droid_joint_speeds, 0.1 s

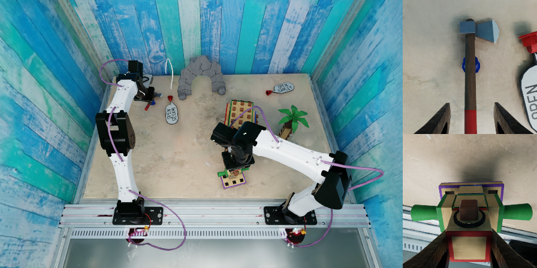R joints 56 88 78 -78 1 43, 153 -81 155, 2 2 -100, 24 -97 -2, 31. L joints 1 127 114 -53 1 9, 530 310 102, 40 -1 -92, -13 -99 -4, 38. Camera -152 25 943, 49 2 -87, 0 -100 -2

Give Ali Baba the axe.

[0.00, 0.00, 0.00, 0.00, 0.00, 0.00, 1.00, 0.00, 0.01, 0.01, 0.01, 0.01, 0.00, 0.58]
